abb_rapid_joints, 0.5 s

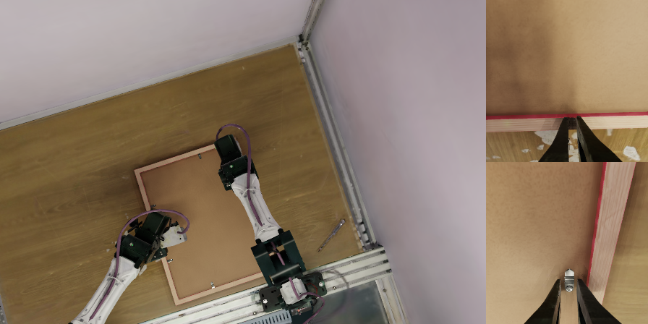R joints 8 120 89 -59 -1 5, 387 -253 30, -1 1 -100, 5 -100 -1, 6. L joints -44 118 87 -59 -1 44, 277 41 33, 0 1 -100, -100 -3 0, 0. Camera 331 -248 1233, 8 -2 -100, -29 -96 0
T_ROB_R: MoveAbsJ [8.0,120.2,88.6,-58.8,-0.5,4.7], vmax, fine, tool0;
T_ROB_R: g_MoveTo 5.9;
T_ROB_L: MoveAbsJ [-43.8,118.4,86.6,-58.9,-0.7,44.4], vmax, fine, tool0;
T_ROB_L: g_MoveTo 0.0;

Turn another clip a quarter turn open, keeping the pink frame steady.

T_ROB_R: MoveAbsJ [11.7,124.1,101.7,-67.7,-0.3,10.2], vmax, fine, tool0;
T_ROB_R: g_MoveTo 20.9;
T_ROB_L: MoveAbsJ [-43.7,120.7,86.6,-59.2,-0.6,44.5], vmax, fine, tool0;
